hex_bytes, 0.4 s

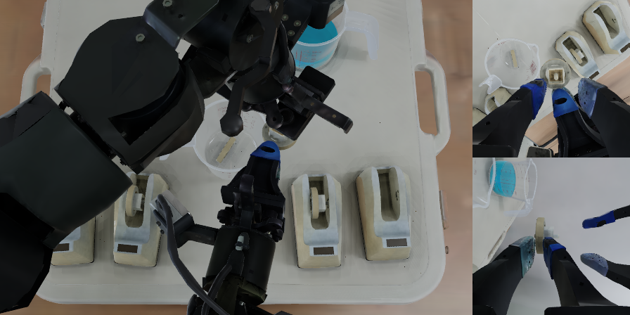R 19 567 176, 23 22 95, -4 -97 23, 6. L 33 522 205, 25 97 5, 78 -17 -60, 30. Camera 733, -3 96 29, 100 3 0

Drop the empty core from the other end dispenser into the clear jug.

8047FF8007CE80C7F9FFF78B7B88B684182C7B8ABC
